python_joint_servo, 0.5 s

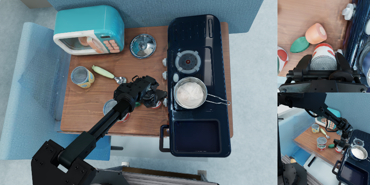R joints -22 19 18 3 50 145, 312 -119 58, 2 0 -100, 21 -98 0, 43. Camera 162 -243 747, 23 23 -94, 11 -97 -21
arm.servo_j([-0.376, 0.326, 0.318, 0.050, 0.868, 2.530])
arm.gripper.move(0.043)

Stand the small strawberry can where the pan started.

arm.servo_j([-0.377, 0.276, 0.294, 0.053, 0.945, 2.549])
arm.gripper.move(0.000)
